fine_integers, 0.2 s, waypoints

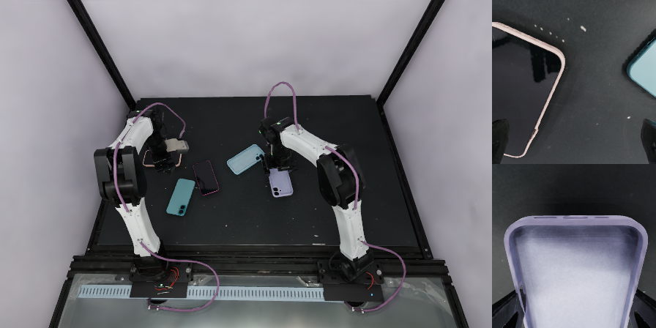R 345 -91 49, -4 -1 -100, 15 -99 1, 76. L 379 337 70, -2 0 -100, -91 -41 2, 93. Camera -156 -1 940, 52 3 -86, 1 -100 -3
34531,-9097,4918,31214,2421,-676,7559,37873,33650,6962,26327,-16978,-238,9265

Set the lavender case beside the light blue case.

32704,-7384,4216,31500,44,-224,6992,36538,32181,7151,28100,-14045,12,9340
